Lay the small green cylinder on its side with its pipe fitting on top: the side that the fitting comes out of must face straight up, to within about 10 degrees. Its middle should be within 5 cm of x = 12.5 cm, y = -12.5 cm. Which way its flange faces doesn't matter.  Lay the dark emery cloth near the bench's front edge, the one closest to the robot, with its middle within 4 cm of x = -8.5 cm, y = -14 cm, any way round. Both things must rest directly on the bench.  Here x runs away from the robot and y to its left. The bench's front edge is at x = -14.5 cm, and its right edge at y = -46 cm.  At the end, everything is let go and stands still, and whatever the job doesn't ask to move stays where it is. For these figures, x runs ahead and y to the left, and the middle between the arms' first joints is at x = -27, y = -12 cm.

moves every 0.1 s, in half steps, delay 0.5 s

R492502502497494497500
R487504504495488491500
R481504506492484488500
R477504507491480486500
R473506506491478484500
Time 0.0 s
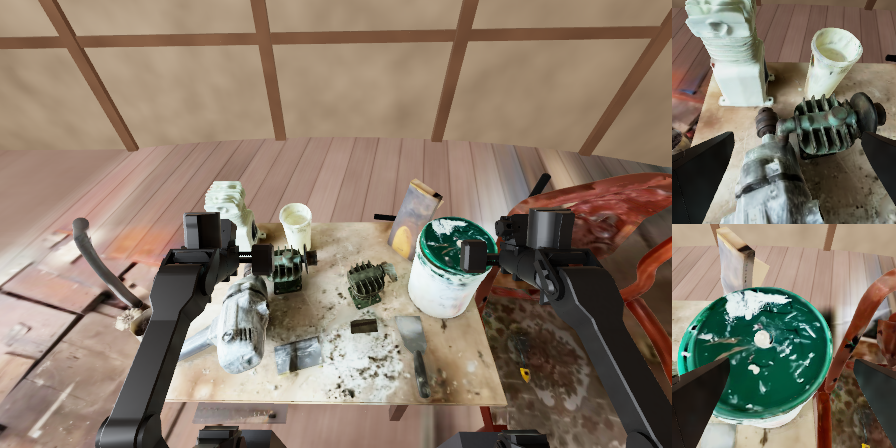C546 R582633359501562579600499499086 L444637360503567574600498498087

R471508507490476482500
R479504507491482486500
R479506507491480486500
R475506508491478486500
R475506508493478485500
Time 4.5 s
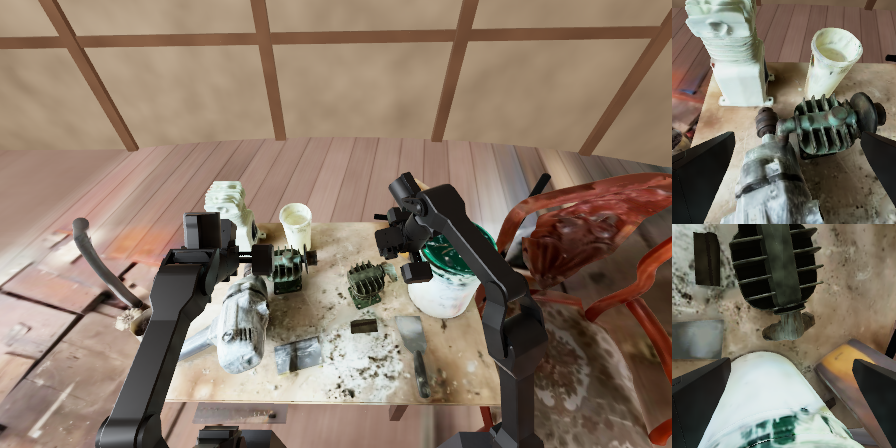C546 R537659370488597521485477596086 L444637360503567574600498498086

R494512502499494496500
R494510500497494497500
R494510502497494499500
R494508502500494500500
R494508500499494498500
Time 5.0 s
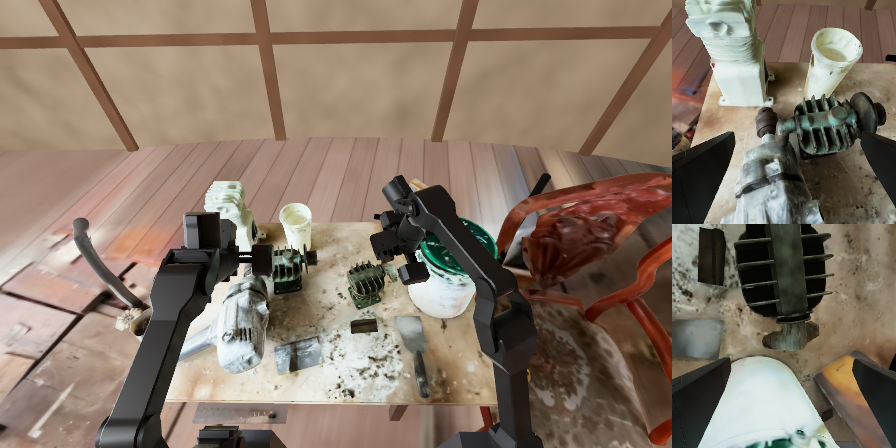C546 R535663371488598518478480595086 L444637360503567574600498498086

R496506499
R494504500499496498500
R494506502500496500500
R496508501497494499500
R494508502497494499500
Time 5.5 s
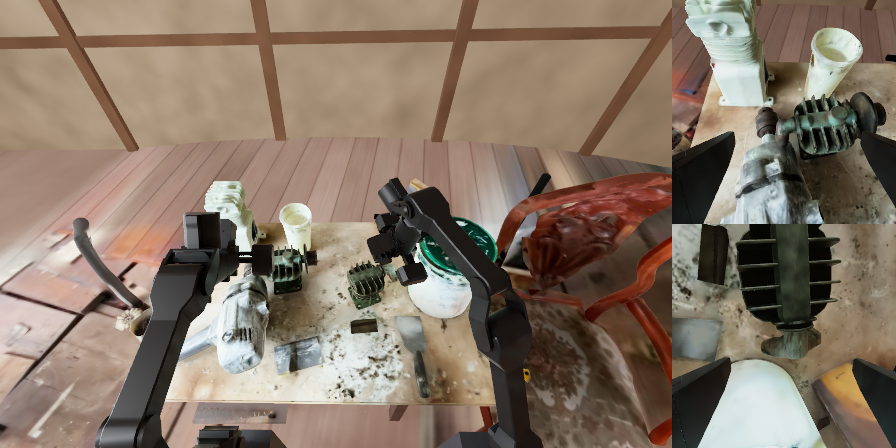C546 R534665371489598516473481594086 L444637360503567574600498498086

R494508502
R494508502499496498500
R494508500497494499500
R496504501
hold
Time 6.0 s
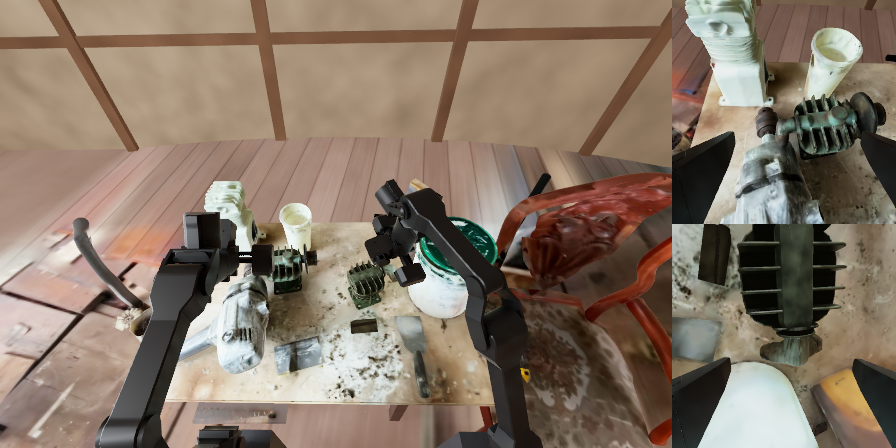C546 R533667372490598515469483593086 L444637360503567574600498498086

hold
hold
hold
hold
R499510504
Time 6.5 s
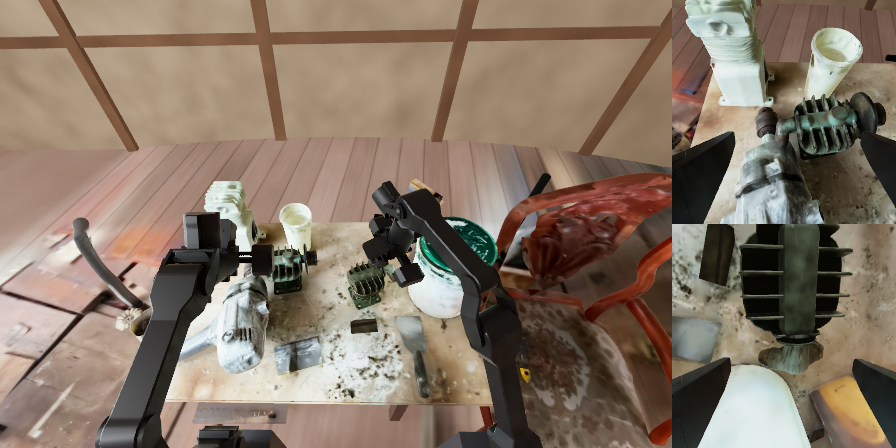C546 R531668372490599513465484592086 L444637360503567574600498498086

R499522511501498497500
R500528515
R501520510
R502518506497498499500
R502520506
R502520506496498499500
R504520505
R501518504497500497500
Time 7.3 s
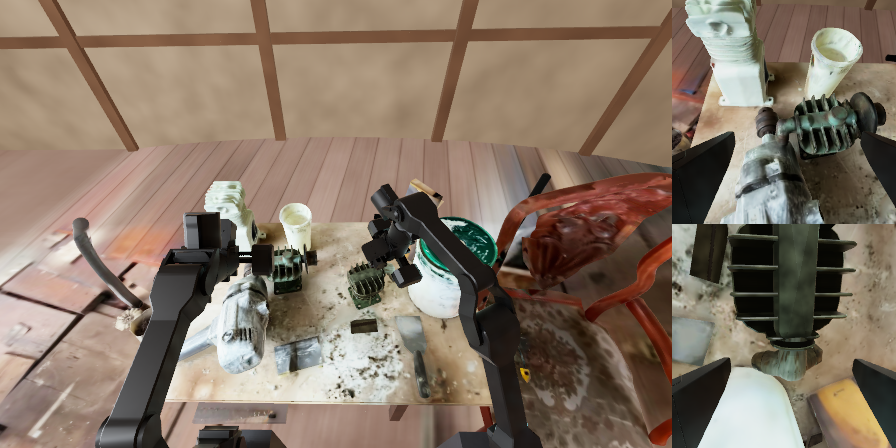C546 R531672374491599514464484592086 L444637360503567574600498498086

R501518504
R502514506497500499500
R503512501496500499500
R503512501
R501512502497500499500
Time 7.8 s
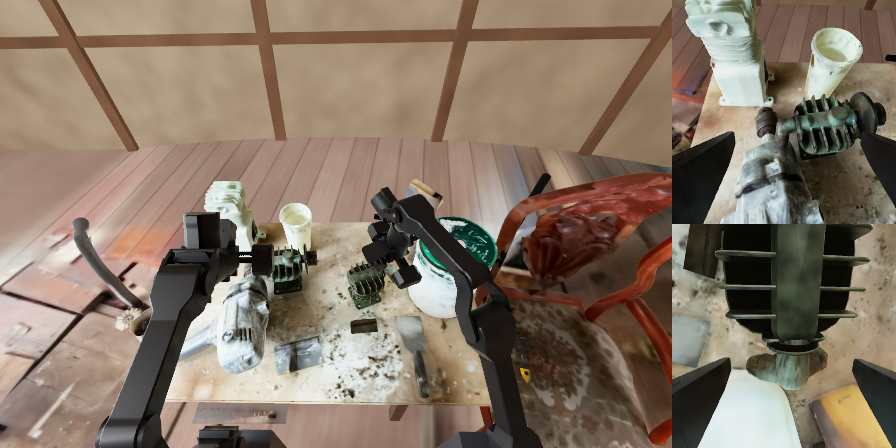C546 R532677375491599511463487592086 L444637360503567574600498498086

R500510500
R500510500497500499500
R500510500
R501510502497500499500
R501510502
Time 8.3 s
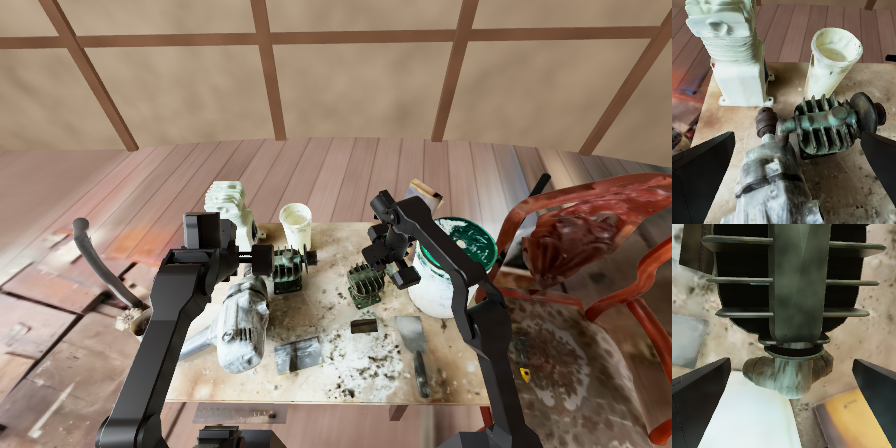C546 R533680376493599509463489592086 L444637360503567574600498498086

R501506502497500499500
R500506500
R500508500497498499500
R500510500
R500510500497500499500
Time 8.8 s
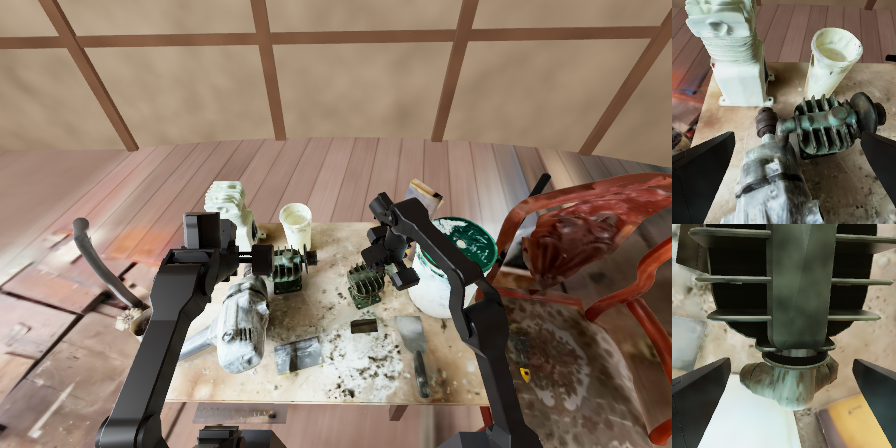C546 R532682376494600507463492593086 L444637360503567574600498498086

R500506500
R500502500500500500460
R500500500500500500460
R500500500500500500460
R501500502500500500460
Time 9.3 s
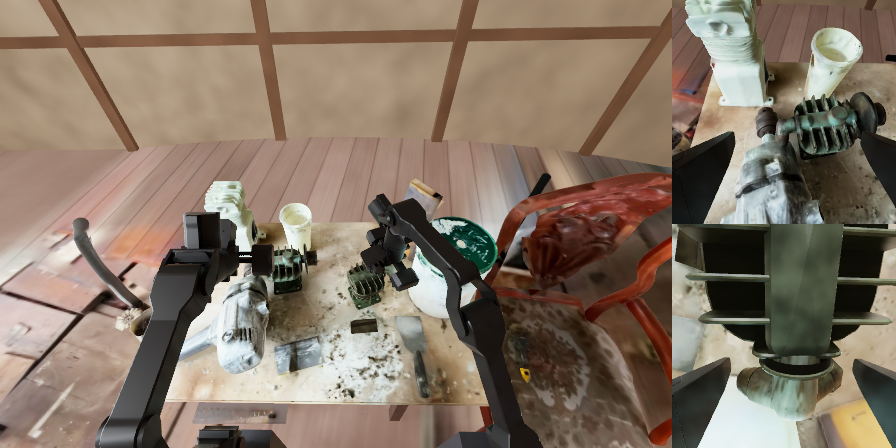C546 R533684376495600505463494592086 L444637360503567574600498498086

R500500500500500500460
R501498502500500500460
hold
hold
hold
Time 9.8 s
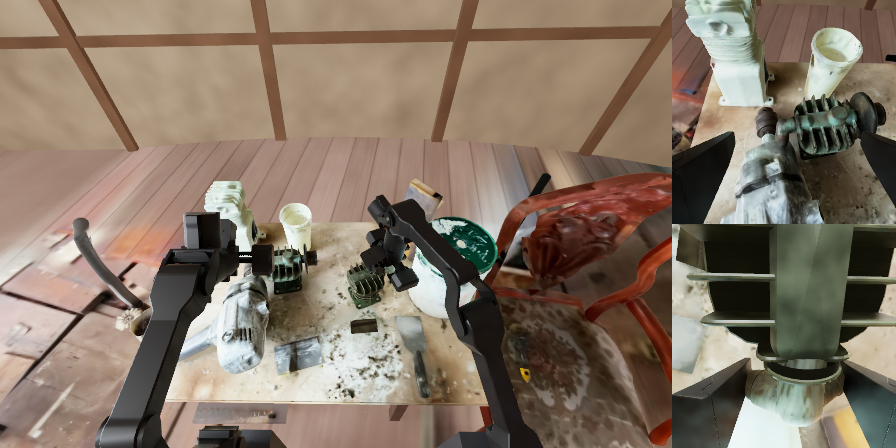C546 R533685375495600503462495593057 L444637360503567574600498498086

hold
R492496502506494498490
R485490505510486497490
R479484507513480494490
R475480508515478493490
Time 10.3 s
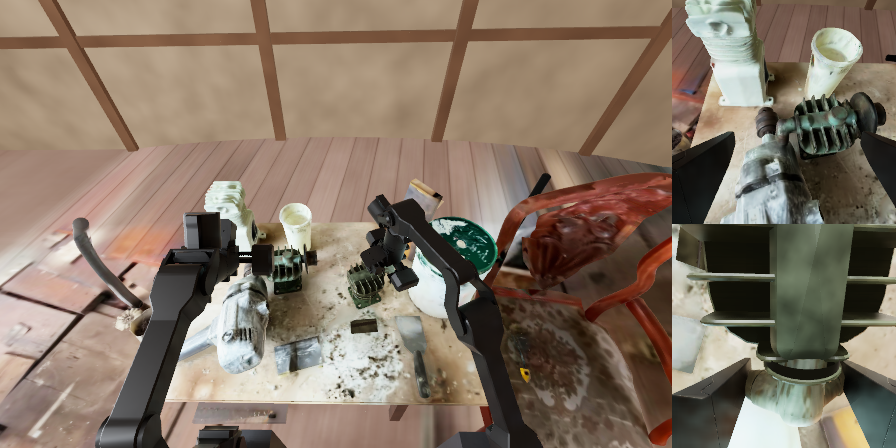C546 R533685376495600503462495592057 L444637360503567574600498498086

R479482507515480493490
R478482505515480493490
R476480503515478493490
R476480503513480494490
R477482499510478493490
R474482498512476490490
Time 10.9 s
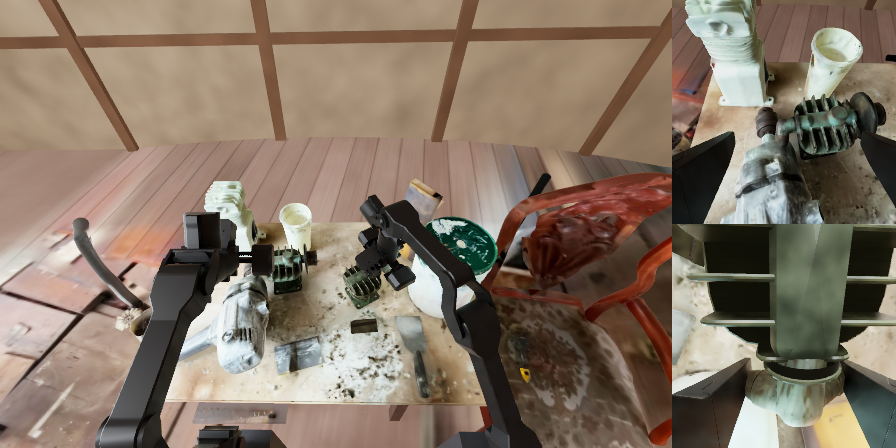C546 R530684377498600510452491587057 L444637360503567574600498498086

R477482499512480492490
R477484495510478491490
R476486491507476489490
R481486491507478489490
R482488489507478489490
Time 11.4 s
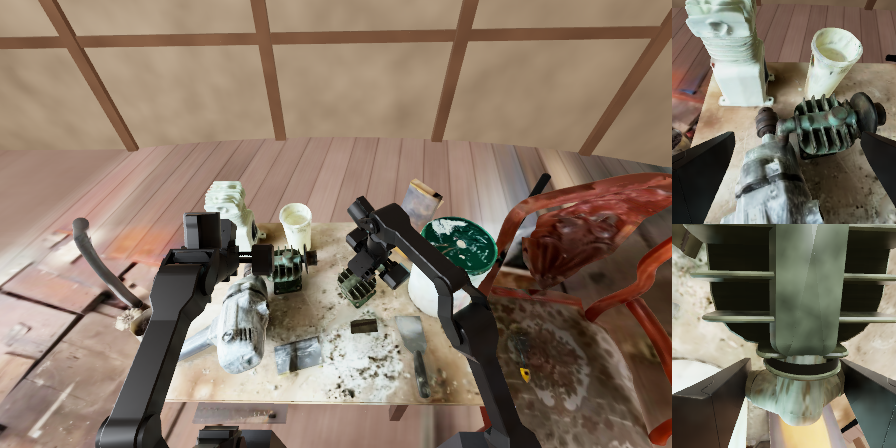C546 R524681377501598519436486576057 L444637360503567574600498498086

R483490486505478488490
R483490486503478489490
R487482485507478487490
R489478485510476486490
R494482489507482489490
